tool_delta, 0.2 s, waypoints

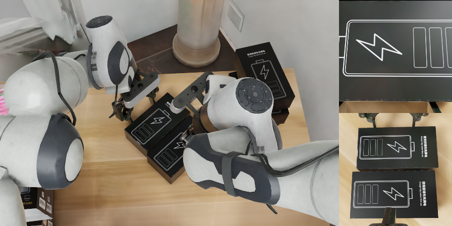R 58 966 462, -25 93 26, 71 0 70, 0. L -81 1136 599, 25 93 -25, -71 0 -71, 88. Camera 1166, 0 88 47, 100 0 0

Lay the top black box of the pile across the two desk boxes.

R501500500500500500499 L497498493500500500500
